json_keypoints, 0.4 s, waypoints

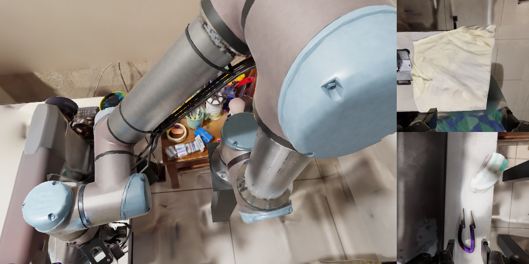R 373 -79 46, -1 11 -99, -100 -3 1, 39. L 376 337 413, 46 1 -89, 2 100 3, 87. Camera 142 14 765, -4 -49 -87, -99 10 -1
{"right": {"points": [374.1, -91.9, 165.4, 402.3, -78.4, 45.8, 343.6, -80.1, 46.2]}, "left": {"points": [320.6, 335.9, 519.8, 377.0, 390.9, 414.6, 374.7, 283.9, 411.9]}}

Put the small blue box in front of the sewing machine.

{"right": {"points": [351.9, -213.2, 188.9, 382.8, -215.3, 69.3, 327.9, -193.4, 69.4]}}
